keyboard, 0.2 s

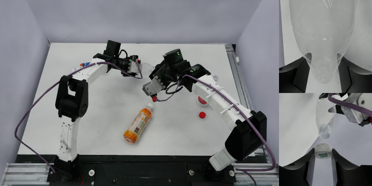R 86 719 548, -50 71 49, -59 -70 41, 29. L -10 845 653, 85 51 15, -15 51 -85, 50. Camera 958, 0 86 51, 100 0 0

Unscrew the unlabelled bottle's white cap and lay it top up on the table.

R> x29 L> x43
